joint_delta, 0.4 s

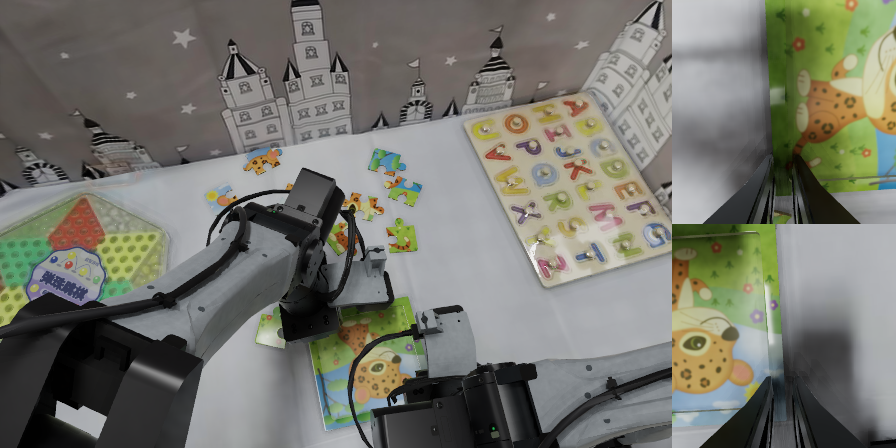R joints 83 71 29 -46 22 88, 82 -77 19, 38 -2 -92, -8 -100 -1, 16. L joints -37 95 51 -41 11 56, 202 35 16, -6 -20 -98, -100 6 5, 16. Camera 7 67 684, 43 -11 -90, -25 -97 0

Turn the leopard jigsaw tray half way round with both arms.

R495504507490503489510 L500498498526505501511
